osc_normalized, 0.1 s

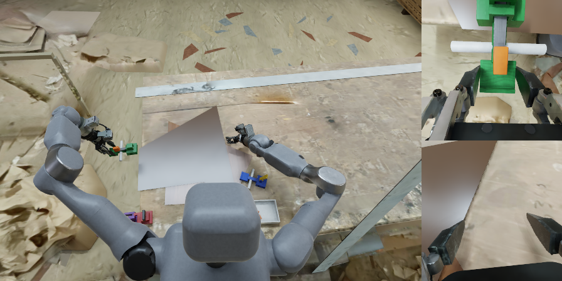R 713 -125 23, 67 35 -66, 48 -88 2, 86. L 518 500 132, 6 -36 -93, -98 -17 0, 46. Camera -113 31 1141, 57 -2 -82, 0 -100 2

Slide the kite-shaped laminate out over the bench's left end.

[-0.049, -0.010, 0.000, 0.000, 0.000, 0.000, -0.96, 0.000, 0.000, 0.000, 0.000, 0.000, 0.000, 1.00]
